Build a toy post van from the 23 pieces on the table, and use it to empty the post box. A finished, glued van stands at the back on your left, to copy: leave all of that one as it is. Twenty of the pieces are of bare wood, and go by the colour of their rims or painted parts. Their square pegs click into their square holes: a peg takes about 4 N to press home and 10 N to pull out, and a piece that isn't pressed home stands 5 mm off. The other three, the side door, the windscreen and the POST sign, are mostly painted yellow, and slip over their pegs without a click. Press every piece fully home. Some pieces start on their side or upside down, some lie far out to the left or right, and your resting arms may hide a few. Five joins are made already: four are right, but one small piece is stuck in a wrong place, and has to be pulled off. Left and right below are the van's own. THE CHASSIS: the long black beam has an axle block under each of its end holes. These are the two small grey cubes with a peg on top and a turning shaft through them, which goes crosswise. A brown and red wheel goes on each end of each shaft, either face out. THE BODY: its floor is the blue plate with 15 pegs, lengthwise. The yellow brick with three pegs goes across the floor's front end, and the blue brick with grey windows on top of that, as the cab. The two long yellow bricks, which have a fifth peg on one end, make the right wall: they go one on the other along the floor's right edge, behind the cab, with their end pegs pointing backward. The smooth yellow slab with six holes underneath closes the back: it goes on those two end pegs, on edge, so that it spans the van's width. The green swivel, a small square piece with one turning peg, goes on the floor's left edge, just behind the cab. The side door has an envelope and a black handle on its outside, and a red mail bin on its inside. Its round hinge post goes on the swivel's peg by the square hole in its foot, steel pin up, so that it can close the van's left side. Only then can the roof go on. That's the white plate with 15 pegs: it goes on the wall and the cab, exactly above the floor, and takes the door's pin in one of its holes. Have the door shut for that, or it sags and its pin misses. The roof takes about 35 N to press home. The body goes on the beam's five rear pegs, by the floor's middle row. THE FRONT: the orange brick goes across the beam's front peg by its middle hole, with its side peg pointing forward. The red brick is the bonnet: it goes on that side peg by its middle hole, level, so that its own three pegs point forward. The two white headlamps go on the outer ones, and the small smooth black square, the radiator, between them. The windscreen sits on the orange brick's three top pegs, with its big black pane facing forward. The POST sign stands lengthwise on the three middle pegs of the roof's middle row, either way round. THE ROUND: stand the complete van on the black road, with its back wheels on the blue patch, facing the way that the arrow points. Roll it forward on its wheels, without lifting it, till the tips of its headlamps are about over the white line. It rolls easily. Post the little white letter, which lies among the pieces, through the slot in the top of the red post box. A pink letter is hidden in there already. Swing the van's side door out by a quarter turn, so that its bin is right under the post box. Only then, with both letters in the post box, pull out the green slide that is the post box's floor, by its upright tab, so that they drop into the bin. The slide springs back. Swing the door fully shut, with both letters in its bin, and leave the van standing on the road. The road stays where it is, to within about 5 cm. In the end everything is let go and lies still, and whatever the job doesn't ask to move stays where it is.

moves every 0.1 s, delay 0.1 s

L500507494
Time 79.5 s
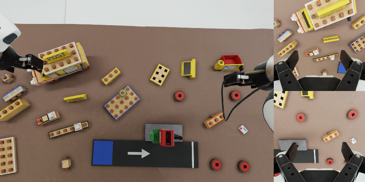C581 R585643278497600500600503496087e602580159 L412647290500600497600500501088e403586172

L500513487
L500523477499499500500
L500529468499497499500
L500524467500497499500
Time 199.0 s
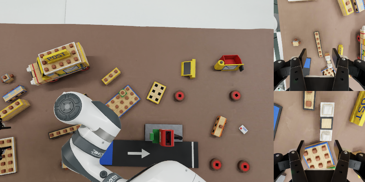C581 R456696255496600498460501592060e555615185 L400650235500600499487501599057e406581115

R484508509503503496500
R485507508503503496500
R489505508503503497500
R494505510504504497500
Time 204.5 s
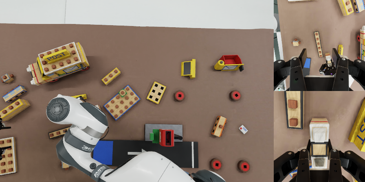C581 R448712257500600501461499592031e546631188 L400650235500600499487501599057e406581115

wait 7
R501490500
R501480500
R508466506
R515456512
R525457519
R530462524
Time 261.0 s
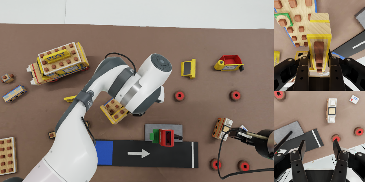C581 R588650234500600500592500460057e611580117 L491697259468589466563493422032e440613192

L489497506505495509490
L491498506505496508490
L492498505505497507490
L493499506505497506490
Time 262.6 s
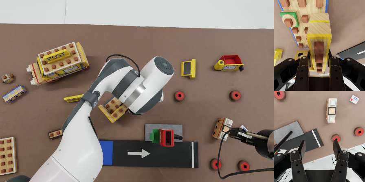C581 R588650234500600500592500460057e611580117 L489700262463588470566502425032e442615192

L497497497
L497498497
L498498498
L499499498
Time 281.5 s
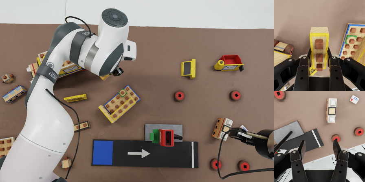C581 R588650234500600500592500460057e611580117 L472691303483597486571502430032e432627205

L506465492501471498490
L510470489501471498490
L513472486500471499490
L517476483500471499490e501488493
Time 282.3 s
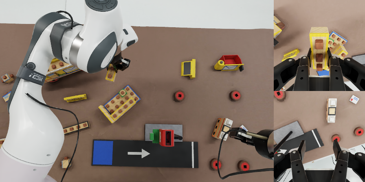C581 R588650234500600500592500460057e611580117 L481673298497599484598499479032e431622203

L521495476499471501490
L520498475498471501490
L520500474498471500490
L519503474497471500490
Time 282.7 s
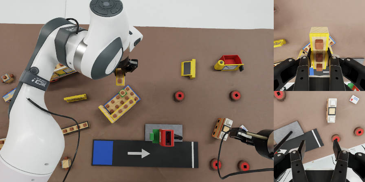C581 R588650234500600500592500460057e611580117 L489672293503599483600498506032e432617200

L518505473497470500490
L517509473496470501490
L517512473496470501490
L515520475496471501490
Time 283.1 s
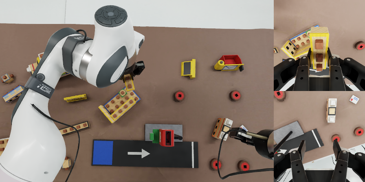C581 R588650234500600500592500460057e611580117 L496674288509598482595498532032e432611195

L513526478496471500490
L507535482495471500490
L501541485495471500490
L497532488496478500490
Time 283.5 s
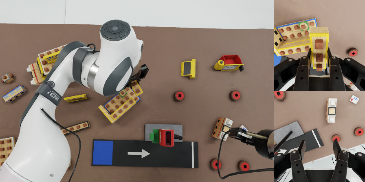C581 R588650234500600500592500460057e611580117 L501684284514597482583498556032e432608193

L494532488497485501490
L494529489498490501490
L495528489498493501490
L496522490499494500490
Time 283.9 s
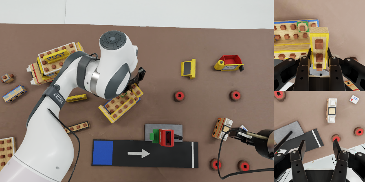C581 R588650234500600500592500460057e611580117 L500695283516597481578500563032e432608193

L497519491499495500490
L497516492499495500490
L497515492499496500490
L497513493500496500490
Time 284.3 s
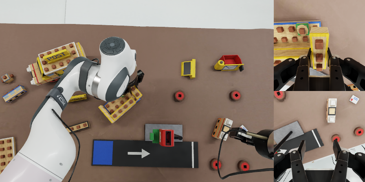C581 R588650234500600500592500460057e611580117 L500701282516597481577500564032e432608193

L497510494500496500490
L498509494500497500490
L497508493499497500490
L497509493
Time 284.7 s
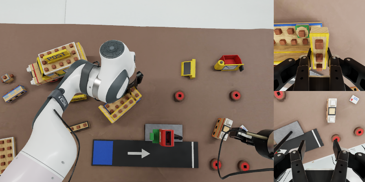C581 R588650234500600500592500460057e611580117 L499704282516597481576500565032e432608193

L497509494
L498507495
L498504496
L499502496
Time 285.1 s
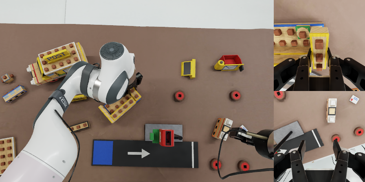C581 R588650234500600500592500460057e611580117 L499706281516597481576500565032e432608193

L499502496
L499501496
L499500497
L499498497
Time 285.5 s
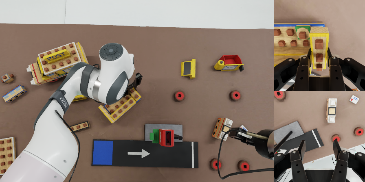C581 R588650234500600500592500460057e611580117 L499707281517597481575500566032e432608192

L499497498
L499497498
L499498499
hold
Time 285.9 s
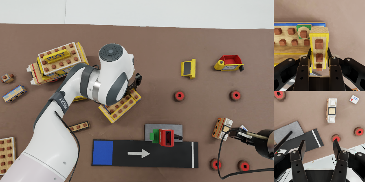C581 R588650234500600500592500460057e611580117 L499706280517597481575500566032e432607192

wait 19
L501502500
L500502500
L500504499
L501505499
L501505499
L501505499
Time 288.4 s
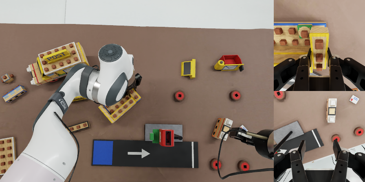C581 R588650234500600500592500460057e611580117 L498706280517597481575500567032e432607191

L501505499
L501504499
L501504498
L501503499
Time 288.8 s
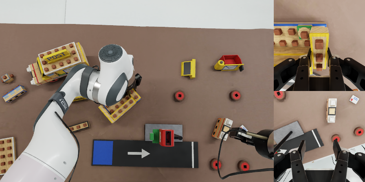C581 R588650234500600500592500460057e611580117 L498707280516597481575500567032e432607192

L501502499
hold
hold
L500501499
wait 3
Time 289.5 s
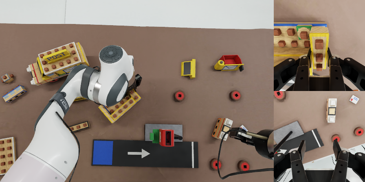C581 R588650234500600500592500460057e611580117 L498708280517597481575500567032e433607192

L499501499
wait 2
L499501499
hold
L499501499
hold
L499501499
L499501500
L499501500
L500502500
L499502500
L499503500
L500503500
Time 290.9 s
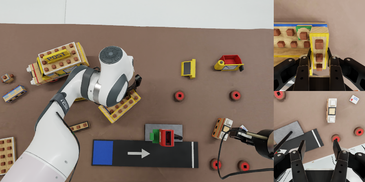C581 R588650234500600500592500460057e611580117 L498709280517597481574500567032e433607192

L500504500
L500504500
L499504500
L499503500
L499503500
L499503500
L500502500
hold
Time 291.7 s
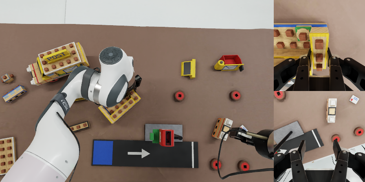C581 R588650234500600500592500460057e611580117 L498710279517597481575500567032e433607192

hold
L500498502
L500498502
L501498502
L501498502
L501498502
L500498502
L500498501
L500499501
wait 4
L500502500
L499505500
L499508499
L499511499500500501490
L499513499
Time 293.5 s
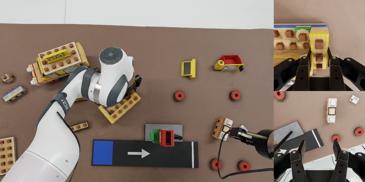C581 R588650234500600500592500460057e611580117 L498710280517597481575500566032e433608192

L499515499
L498517498
L498520498499500502490
L498523497
L498525497
L498528497
L497531496
L497533496
L497536496498500502490
L497538495498500503490
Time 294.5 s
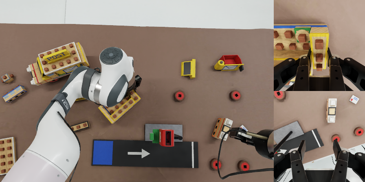C581 R588650234500600500592500460057e611580117 L498711280517597481575500567032e433608192

L496539495498500503490
L496539495498500503490
L496542495498500503490
L496545494498500503490
L495548494498500503490
L495548494498500503490
L495548494498500503490
L496547494498500503490
L495548494498500503490
L495548494498500503490
L495547494498500503490
L496547494498500503490
L495548494498500503490
L496543494498500503490
L496539495498500503490
L497535495498500502490
L497531496
L497527496
L498523497499500502490
L498519497
L498515498
L499511498500500501490
L499507499
L499507499500500501526
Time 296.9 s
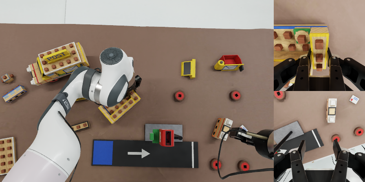C581 R588650234500600500592500460057e611580117 L498712280517597480575501567032e433608192

L499507499500500501526
L499507499500500501526
L499507499500500501518
L499506499500500501506
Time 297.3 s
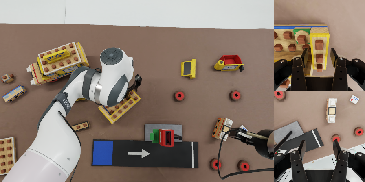C581 R588650234500600500592500460057e611580117 L498713279516597480575501567058e433609193

L500504500
hold
hold
hold
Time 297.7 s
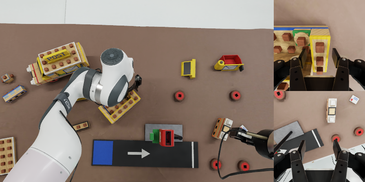C581 R588650234500600500592500460057e611580117 L498714279516597480575501567058e433609193

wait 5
L498500500
L498500500
L498500500
L498500500
L498500500
hold
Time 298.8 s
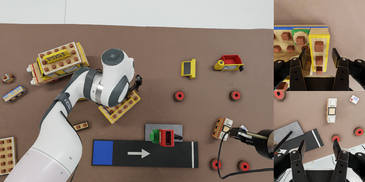C581 R588650234500600500592500460057e611580117 L498714279516597480575501567058e434609193

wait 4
R502505509 L499490501
R503509518 L497481503
R505515531499504499500 L494469505
R508520541498508498500 L491459506
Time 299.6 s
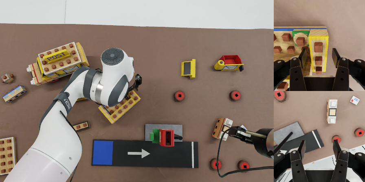C581 R588652237500600501591500460057e611579120 L498712281516597481575501566058e433609192

R509519544498510498500 L489456504
R509519549497512497500 L481455502499498500515
R509518551497514496500 L474458500499497500515
R510517552497516495500 L468459498499495501515
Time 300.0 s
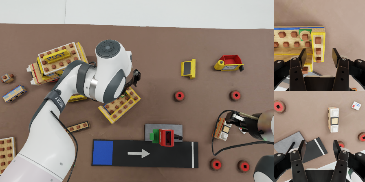C581 R590659247502600499587498452057e608578130 L495702283516597483575500567064e431606191

R507512540498512496500 L473470495498496501500
R507511539498513496500 L470472491498494500500
R507511540499514496500 L467473488498493500500
R508511543499516495500 L462471487499491500500
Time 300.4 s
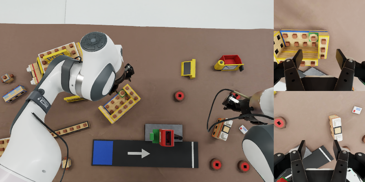C581 R592664258506600496580493440057e605577144 L488693285516597484572499570073e428602188

R508513545499517495500 L457468486499489500500
R508515546498518494500 L455467485499488499500
R507516546498518494500 L455468484500487499500
R507516546498517494500 L454472483500486498500
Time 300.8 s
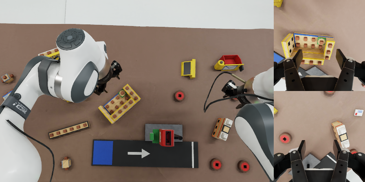C581 R594669268510599494568489428057e602579156 L476685285517598487565499576073e422596183

R507515544498517494500 L455475484500486498500
R507514542498517494500 L455478485501486498500
R508513542498518494500 L456481486501485497500
R508513542498518494500 L455483486501484497500
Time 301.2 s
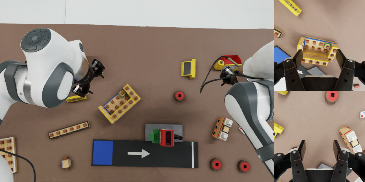C581 R595675280514599491554485417057e600583169 L462678284519598490554498584073e416590177

R509514543498518493500 L456485486501483497500
R509515544498518493500 L455487486501483496500
R510516546499518493500 L456489487502483496500
R510517547499517493500 L456490487502483495500
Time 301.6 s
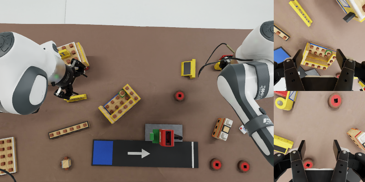C581 R597680291518598487538481409057e598590182 L447674283521598495540496592073e410585170

R510518548499517493500 L458492487502483495500
R510519549499516492500 L459493486501482494500
R509521550500516492500 L460494487501482494500
R507515540500511494500 L474494488501486494500
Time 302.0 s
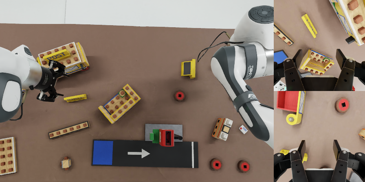C581 R600686302522596484521479404057e596601195 L431673282522598500524494597073e406583164

R507517537500509495500 L474494489501486493500
R508518535500509495500 L472494490501485493500
R509520536500509496500 L465494491501483492500
R509521529500507497500 L461495490502482492500
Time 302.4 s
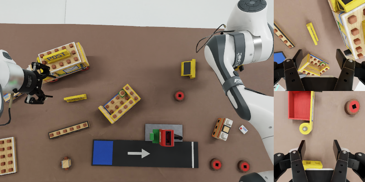C581 R602693313526595481509478403057e594616207 L419673280525597505509493599073e402581160

R508523522501505499500 L459495490502482491500
R507523514501503500500 L461495489502482491500
R505512507 L461496490502482491500
R502503506 L462498491501483491500
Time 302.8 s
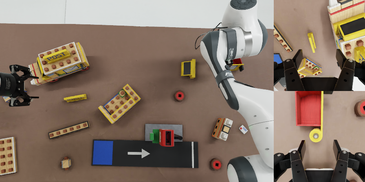C581 R604701317528594480506477403057e594626212 L405674279528596510494492599073e399580157

R501497505 L463499491501483491500
R500496505 L463502492501483491500
R501497504 L463504493502483491500
R501497504 L464506494502484491500
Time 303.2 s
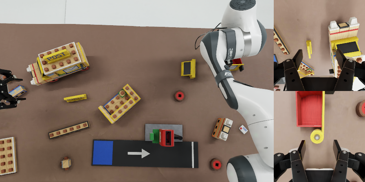C581 R604701318528594480506478403057e594627213 L391676278531594514477493597073e396580156

R500498503 L465510495502484491500
R499500502 L465513496502485491500
R498501501 L464516498502486492500
R498502500 L464521500501488493500
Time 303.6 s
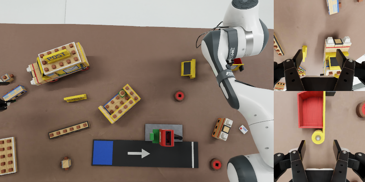C581 R605700318527594481505479402057e595627213 L378680275534592520461494592073e394580156

R499502500 L464525502501489493500
L465528504501490493500
L465532505502491494500
L465533506502492495500
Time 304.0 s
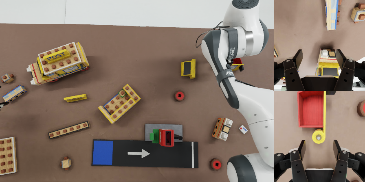C581 R604701319526595481505479402057e595627213 L367687273537590524450498586073e393581159

L465533507502492495500
L476522508501494496500
L479521510502496497500
L483518513502498497500
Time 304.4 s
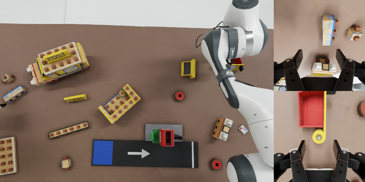C581 R604701319526595481505479402057e595628213 L357697272538589526442500582073e392584167

L484519513503498497500
L485519512502498498500
L488515511502499498500
L493512512
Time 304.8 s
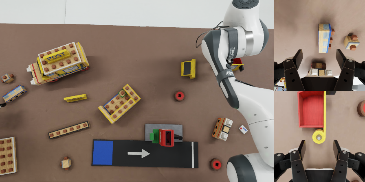C581 R604701319526595481505479402057e595628213 L353702273538588527440501580073e391586171

L496509513503500498500
L498508513503500498500
L499509512503500498500
L500509512503500499500
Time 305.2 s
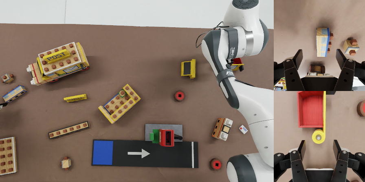C581 R604701318526595481505479402057e595628213 L352705273539588527440502580073e391587174

L500509513503501499500
L500507513503501499500
L501505513503501499500
L500503512503500499500
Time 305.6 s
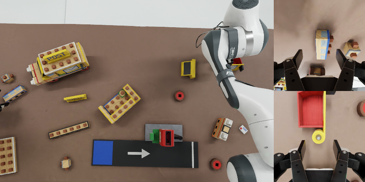C581 R604701318526595481505479402057e595628213 L352708274538588527440502580073e391588176

L500501512504500498500
L500500511504500498500
L500500511503500498500
L500501508
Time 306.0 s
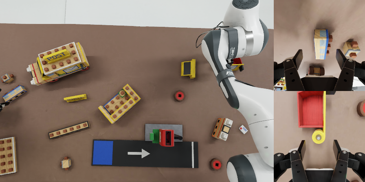C581 R604701318526595481505479402057e595628213 L352708275539588528440501580073e391589177

L500501506
L500501503
hold
hold
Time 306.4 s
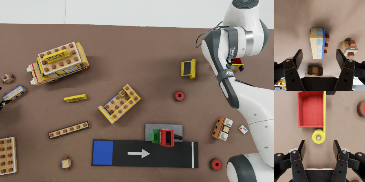C581 R604701318526595481505479402057e595628213 L352709277539587529440500580073e391590178

L501498499
L502498498
L502498498
L502498498
L501498499
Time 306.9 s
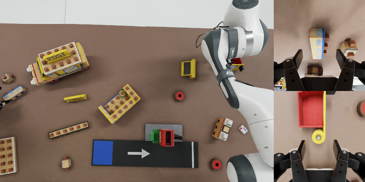C581 R604701318526595481505479402057e595627213 L352709277540587529440501580073e390590178

L501498499
L500498499
L500498499
L500498499
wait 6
R502510498 L504506502
R504517497 L507513504
R505521496 L509516505
R506522497 L509520506
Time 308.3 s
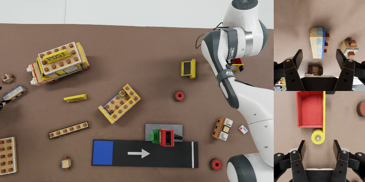C581 R605703318526594480505478403057e595627213 L353709277540587529440501580073e391590179

R506520497 L507523506
R505516497 L505524506
R504513497 L503523506
R503510497 L501520506500500503500
